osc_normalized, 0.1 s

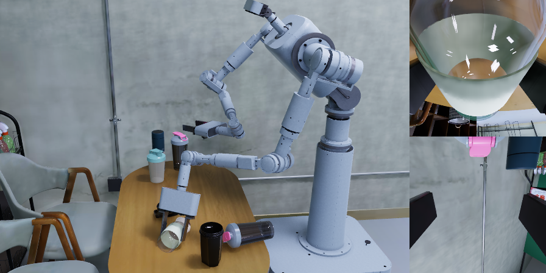R 420 -360 265, 68 -73 -8, 73 68 2, 88. L 549 303 45, 22 37 -90, -87 50 -1, 80. Camera 590 1770 985, -10 -93 -34, -99 11 0

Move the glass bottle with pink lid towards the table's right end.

[0.000, 0.000, 0.000, 0.000, 0.000, 0.000, -1.00, -0.026, 0.005, 0.092, 0.001, 0.014, 0.009, 0.12]
